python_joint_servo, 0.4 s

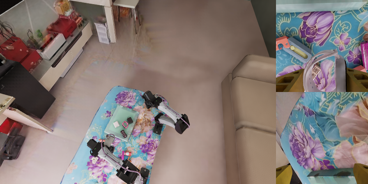R joints -27 44 36 -46 7 98, 187 -368 132, 46 -37 -80, -65 48 -59, 74. L joints -13 103 83 -68 20 78, 318 121 117, -4 -33 -94, -100 3 3, 44. Camera 32 241 1269, 19 -50 -84, -94 -35 0
right.servo_j([-0.469, 0.766, 0.620, -0.799, 0.125, 1.703])
right.gripper.move(0.074)
left.servo_j([-0.226, 1.797, 1.450, -1.187, 0.343, 1.364])
left.gripper.move(0.044)

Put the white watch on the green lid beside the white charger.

left.servo_j([-0.323, 1.932, 1.657, -1.196, 0.329, 1.245])
left.gripper.move(0.040)
